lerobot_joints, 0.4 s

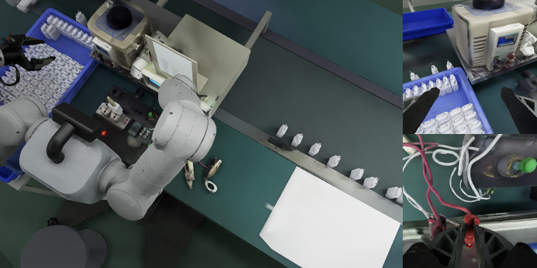R joints -121 76 109 -125 8 -17 18, 333 -103 185, 12 13 -98, 3 99 14, 12. L joints 133 -64 -166 -130 -17 49 -80, 257 399 283, 74 -31 -60, -39 -92 -1, 82. Camera 16 -393 1364, 23 13 -96, 51 -86 0
{"right_j1.pos": -121.1, "right_j2.pos": 75.8, "right_j3.pos": 108.9, "right_j4.pos": -125.0, "right_j5.pos": 7.9, "right_j6.pos": -17.2, "right_j7.pos": 18.0, "right_grip.pos": 14, "left_j1.pos": 133.0, "left_j2.pos": -63.7, "left_j3.pos": -165.6, "left_j4.pos": -129.6, "left_j5.pos": -16.7, "left_j6.pos": 49.0, "left_j7.pos": -79.6, "left_grip.pos": 100}

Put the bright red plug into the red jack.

{"right_j1.pos": -121.6, "right_j2.pos": 76.0, "right_j3.pos": 108.8, "right_j4.pos": -123.0, "right_j5.pos": 7.5, "right_j6.pos": -17.4, "right_j7.pos": 17.9, "right_grip.pos": 0, "left_j1.pos": 133.0, "left_j2.pos": -63.7, "left_j3.pos": -165.6, "left_j4.pos": -129.6, "left_j5.pos": -16.7, "left_j6.pos": 49.0, "left_j7.pos": -79.6, "left_grip.pos": 100}
